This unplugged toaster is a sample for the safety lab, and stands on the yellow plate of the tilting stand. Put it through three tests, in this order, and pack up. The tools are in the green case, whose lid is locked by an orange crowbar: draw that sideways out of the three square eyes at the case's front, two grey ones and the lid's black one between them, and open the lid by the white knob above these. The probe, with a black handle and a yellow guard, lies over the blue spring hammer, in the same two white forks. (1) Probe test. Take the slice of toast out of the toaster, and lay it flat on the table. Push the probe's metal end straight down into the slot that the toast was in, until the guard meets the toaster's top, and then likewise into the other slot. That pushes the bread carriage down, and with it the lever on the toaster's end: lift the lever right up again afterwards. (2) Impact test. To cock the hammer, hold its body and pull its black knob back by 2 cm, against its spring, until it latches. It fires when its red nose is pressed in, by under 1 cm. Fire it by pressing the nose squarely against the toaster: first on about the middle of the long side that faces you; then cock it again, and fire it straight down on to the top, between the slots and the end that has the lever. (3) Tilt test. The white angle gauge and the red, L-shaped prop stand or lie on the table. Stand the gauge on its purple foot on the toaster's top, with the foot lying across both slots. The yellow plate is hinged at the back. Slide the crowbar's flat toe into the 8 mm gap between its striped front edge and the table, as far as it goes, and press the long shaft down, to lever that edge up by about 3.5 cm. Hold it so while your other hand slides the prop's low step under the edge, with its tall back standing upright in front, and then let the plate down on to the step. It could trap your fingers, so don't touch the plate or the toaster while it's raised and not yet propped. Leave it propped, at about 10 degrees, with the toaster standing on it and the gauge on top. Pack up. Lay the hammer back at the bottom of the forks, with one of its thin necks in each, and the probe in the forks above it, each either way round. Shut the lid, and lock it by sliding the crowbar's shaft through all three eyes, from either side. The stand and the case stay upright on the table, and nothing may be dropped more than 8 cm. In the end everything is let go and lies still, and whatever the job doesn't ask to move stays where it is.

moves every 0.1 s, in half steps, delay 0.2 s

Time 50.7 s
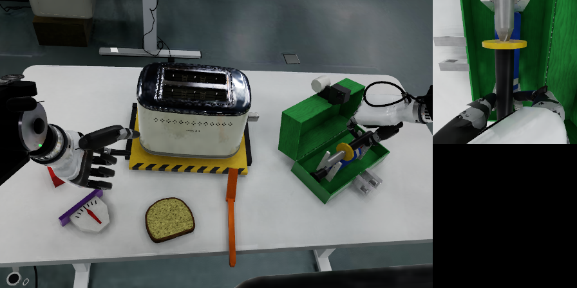C551 R609649387503600495439506579018e635559318 L481623349579530554464593500045e437553266

R499460506
R502480502
R500492502
R500498500
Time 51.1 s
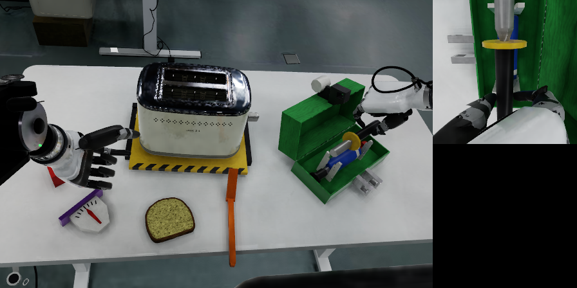C551 R609641387503600496439505579018e636554316 L481623349579530554464593500045e437553266

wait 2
R504472497501504504490
R507448491503510508490
R502404488505522523490
R494372483505528537490
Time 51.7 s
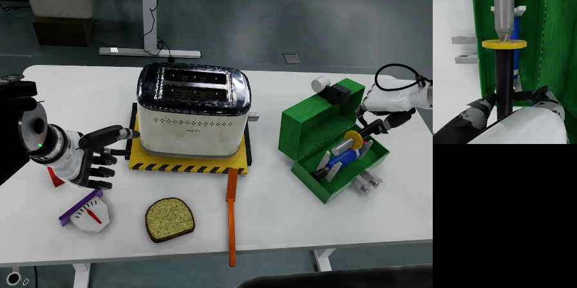C551 R610637386500600496442503581018e639551312 L481623349579530554464593500045e437553266

R473362490505530553490
R452370494504530565490e569498434
R442398495497526570490e556518457
R442424497489524571490
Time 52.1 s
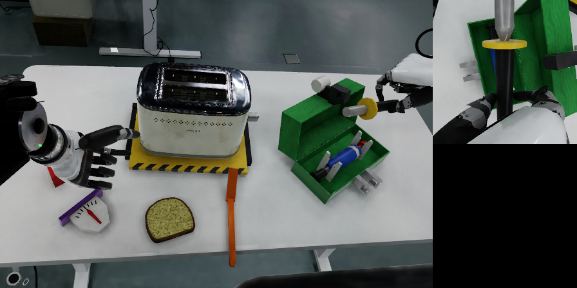C551 R602611383464593501462484591018e649545302 L481623349579530554464593500045e437553266

R434446500481520568490
R425452501479518568490
R423466500473516565490
R420476498470512565490
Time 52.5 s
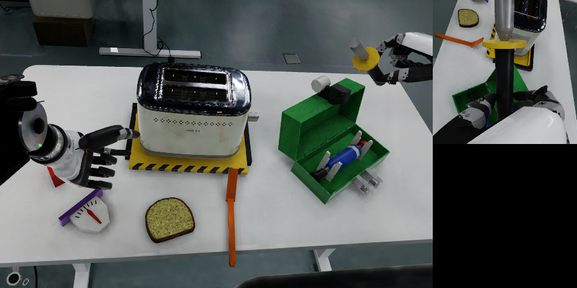C551 R588595383421562502488481597018e654549299 L481623349579530554464593500045e437553266

R417482499464510562490
R415488499460508561490
R415490499458508559490e481546540
R416496497456506557490e479550540
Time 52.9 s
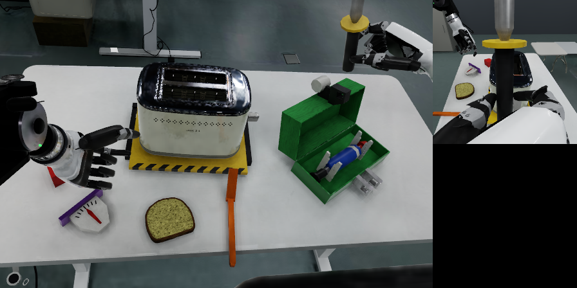C551 R572587385401517502502503600018e652555305 L481623349579530554464593500045e437553266

R424504498452504556490
R422502498451502554490
R424500498449502552490
R424500496447500552490
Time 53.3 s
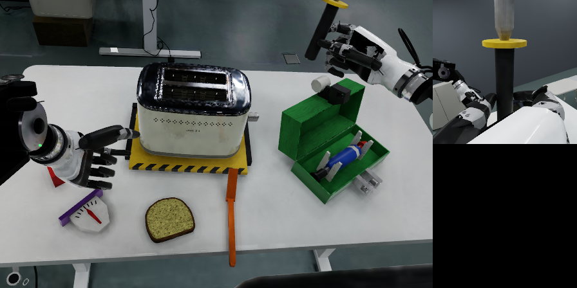C551 R556583385404474509499537593018e647564312 L481623349579530554464593500045e437553266

R428502497447500550490
R430504497445500549490
R434504496444498547490
R438504496444496547490
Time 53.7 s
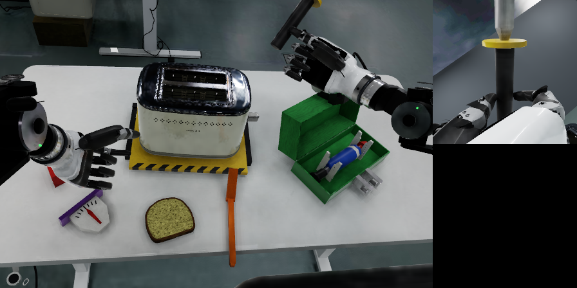C551 R542582386420446527479566572018e639572318 L481623349579530554464593500045e437553266

R444506497444498545490e460554515
R444508497442496545490e458554513
R448516495440494545490
R452510496440496545490
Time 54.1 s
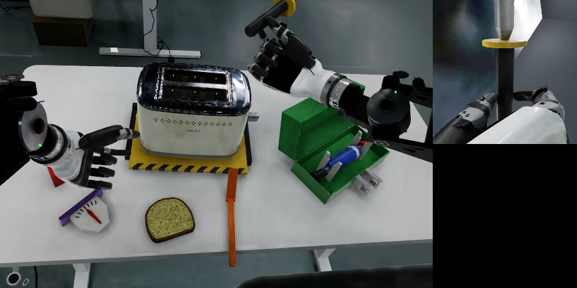C551 R531581386441438551452578540018e631581322 L481623349579530554464593500045e437553266

R456510494440496543490
R458512495440494543490
R464512495440494543490
R467512494440496543490
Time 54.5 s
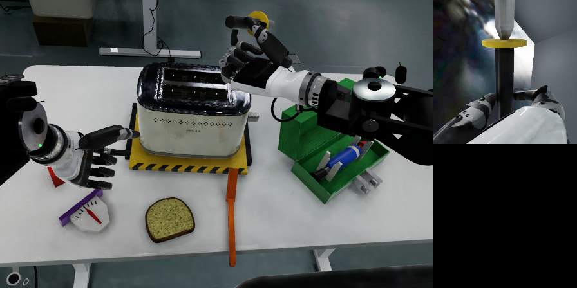C551 R523582386458450576427568504018e623589323 L481623349579530554464593500045e437553266

R469514494440496543490
R470516494440496543490
R477518493440496543490
R479518491440496543490
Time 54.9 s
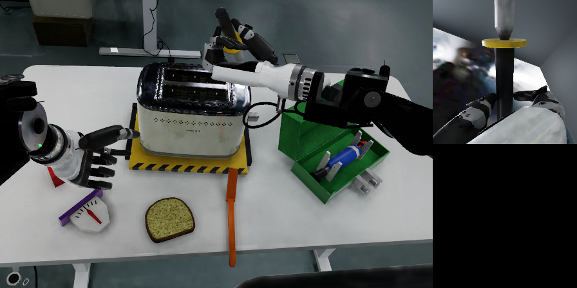C551 R517584385468476592409536478018e617596322 L481623349579530554464593500045e437553266

R485516494454498532490e488512496
R486512496469498524490e496502499
R496500501486500512490
hold
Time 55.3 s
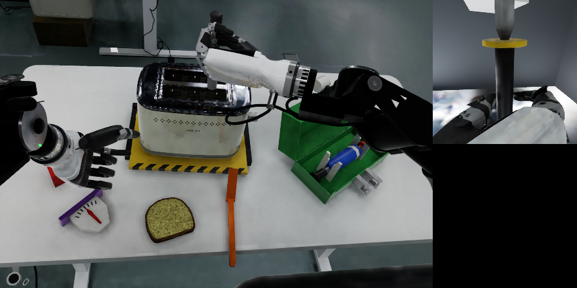C551 R513587384468502595405503468018e613600321 L481623349579530554464593500045e437553266

hold
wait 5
R502504498502500502490
R504510497503500504490
R504520497
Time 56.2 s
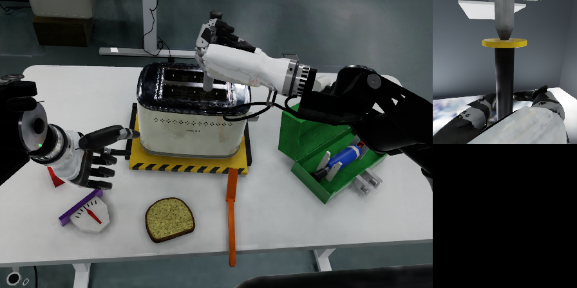C551 R513586384469502595405500469018e613600321 L481623349579530554464593500045e437553266

R504526501
R502538500
R502550500e513506496
R502558500e513506496
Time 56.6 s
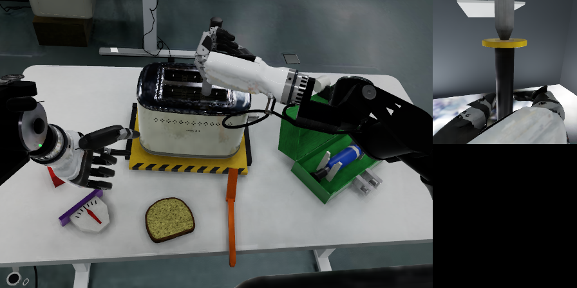C551 R514591383469500595405499469018e614603320 L481623349579530554464593500045e437553266

R507550507
R505542505
R502532500
R500518500
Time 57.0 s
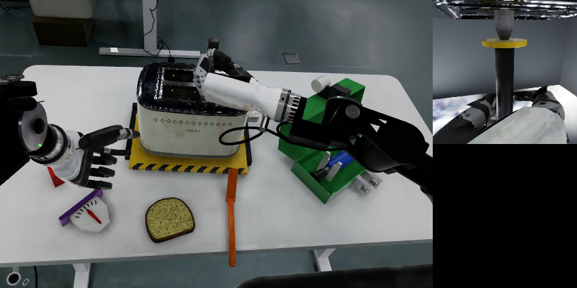C551 R514601383469500595405499469018e615605319 L481623349579530554464593500045e437553266

R500508500e504494502
Re503492504
hold
hold
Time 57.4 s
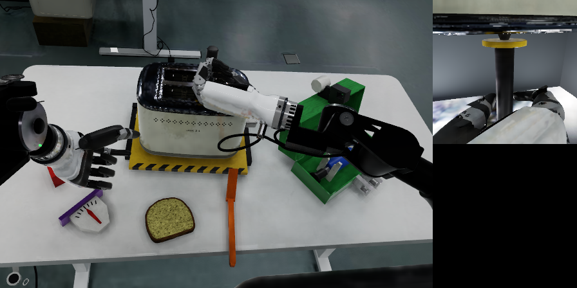C551 R514603383469501595405499469018e616605318 L481623349579530554464593500045e437553266

hold
R500504500
R500508500
R500510500
R500508500
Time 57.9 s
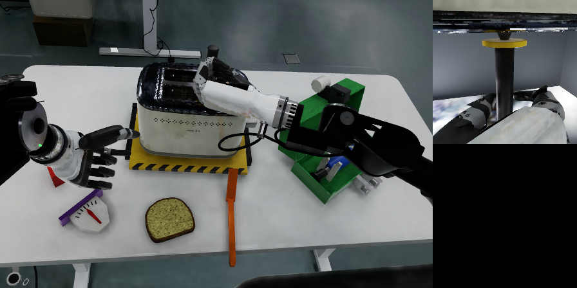C551 R514603383469500595405499469018e616605318 L481623349579530554464593500045e437553266

R500508500
R500512498e505490505
R498514498e505488505
R502504502
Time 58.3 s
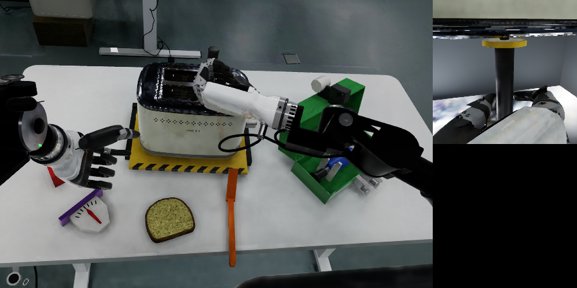C551 R514605383469500595405499469018e616605318 L481623349579530554464593500045e437553266

R502508502
R502512502
R502516502
R502514500
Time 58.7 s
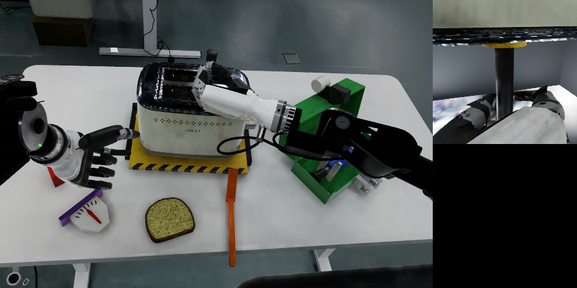C551 R514605383468500595405498468018e616604319 L481623349579530554464593500045e437553266

R502514500
R500500500500500500490
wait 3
R500484500
R500464500
R500426500
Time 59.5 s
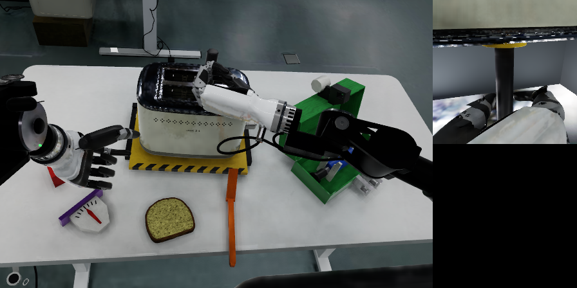C551 R514605383469500595405499469018e616602319 L481623349579530554464593500045e437553266

R500402500500500498490
R500414498
R498436498
R498470512
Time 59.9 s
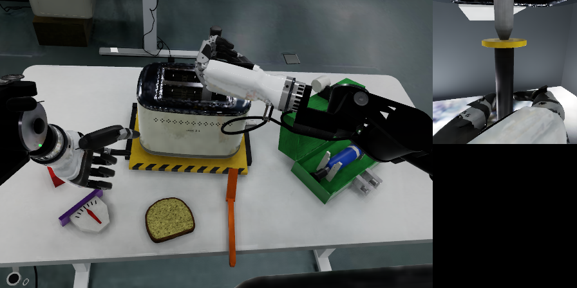C551 R514589383469501595405499469018e616598321 L481623349579530554464593500045e437553266

R499486522e486500500
R501498542e476500501
R495504554
R496500548
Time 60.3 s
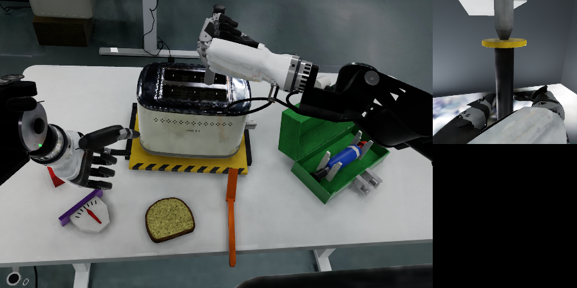C551 R514586388469500595405499469018e614594323 L481623349579530554464593500045e437553266

R496494532
R494508513
R496520501
R496548498
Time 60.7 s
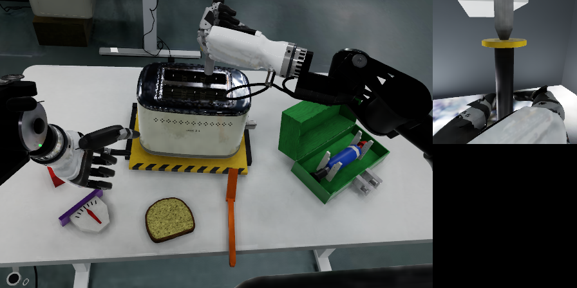C551 R514586396469500595405499469018e610593323 L481623349579530554464593500045e437553266

R500568500
R500580500
R498578498
R498554498
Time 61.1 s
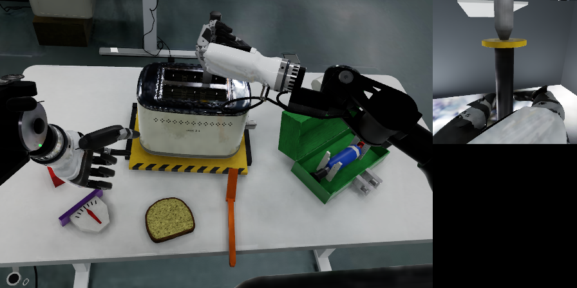C551 R514598396469499595405499469018e610597322 L481623349579530554464593500045e437553266

R498532498
R498514498
R498512498e501490504
R498508498e503488504
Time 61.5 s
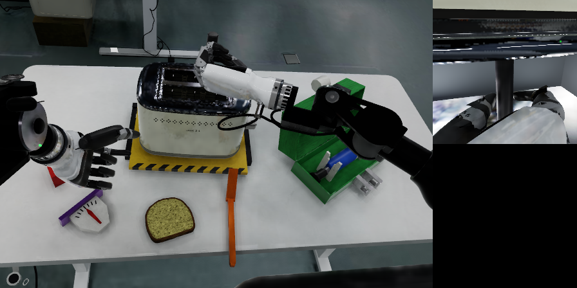C551 R514605396469500595405499469018e609600321 L481623349579530554464593500045e437553266

R500506500
R500508500
R500508500
R502508500
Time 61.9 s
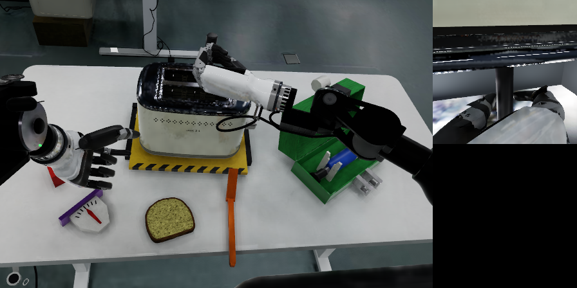C551 R513605396469499595405498469018e610598321 L481623349579530554464593500045e437553266

R502508500
R500508500
R500508500
R502508500
R502508500
R500508500
R500508500
R502508500
R502508500
R500508500
R500508500
R502508500
R502508500
R500508500
R500508500
R502508500
R502508500
R500508500
R500508500
R502508500
R502488500
R500470500
R500432500
R500402500
R513400494516494488490
R524414487527490475490
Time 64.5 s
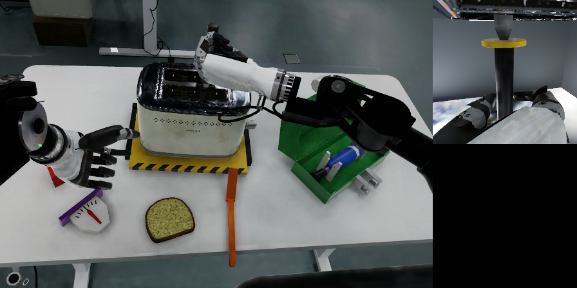C551 R514594396469502595405499469018e612594323 L481623349579530554464593500045e437553266

R542440483541488463490
R553462477550484456490
R564476474554482457490
R566482474556482459490
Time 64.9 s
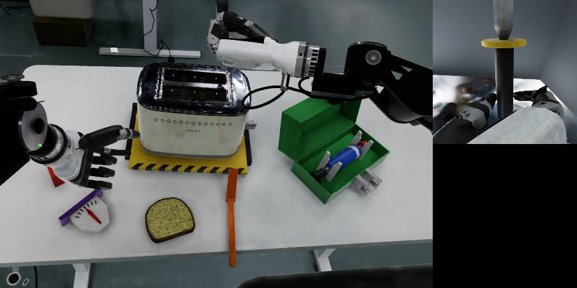C551 R520583390457486589413532463018e620584324 L481623349579530554464593500045e437553266

R570494471555482461490
R573498469557480463490
R579508468557480465490e577450466
R581512466559480467490e574454459
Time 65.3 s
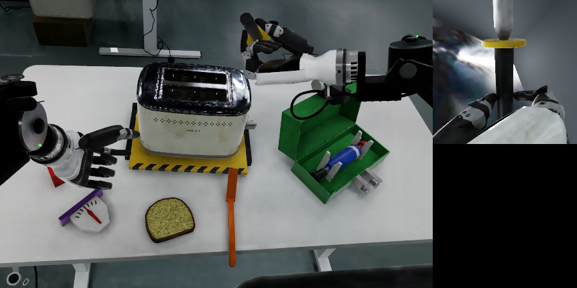C551 R532583383436468570434570472018e635575320 L481623349579530554464593500045e437553266

R585510465561480467490
R586522461559478467490
R588534459557478467490
R590540459557478467490
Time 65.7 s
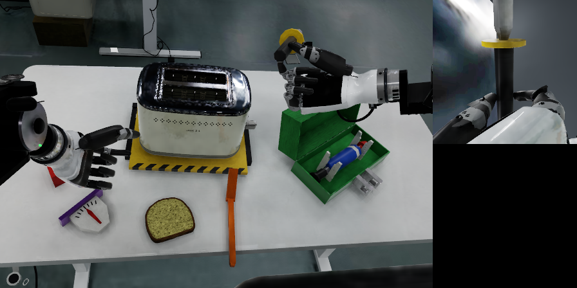C551 R548588374417462540458591500018e649569312 L481623349579530554464593500045e437553266

R590546459555478467490
R588550457553476466490
R586554459551476464490
R581556462551476462490
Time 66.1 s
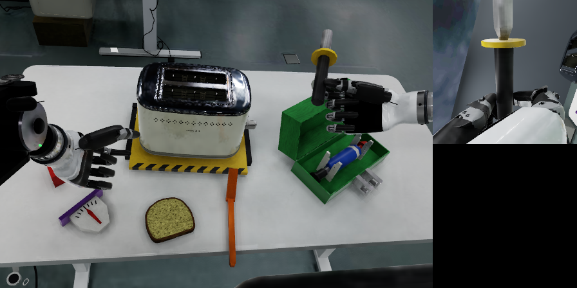C551 R565598364404475507479592533018e659566301 L481623349579530554464593500045e437553266

R575560463549474462490
R571564465547472462490
R569566468546472459490
R564568470546472459490
